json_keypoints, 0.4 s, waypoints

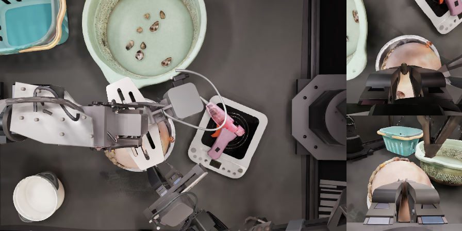R -81 -36 138, 72 66 -22, 68 -73 0, 2. L -8 -36 173, -3 -5 -100, -91 -41 5, 9. Camera 22 -132 689, -3 8 -100, 0 -100 -8
{"right": {"points": [-167.4, -115.3, 163.8, -88.9, -27.7, 137.6, -73.9, -43.9, 137.7]}, "left": {"points": [-3.8, -29.3, 292.9, -20.9, -41.8, 173.8, 5.8, -29.9, 172.4]}}

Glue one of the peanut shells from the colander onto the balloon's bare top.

{"right": {"points": [-167.4, -115.3, 163.7, -88.8, -27.9, 137.5, -74.1, -43.7, 137.6]}, "left": {"points": [-15.8, -7.5, 287.0, -31.8, -18.0, 167.9, -10.8, -7.8, 166.5]}}
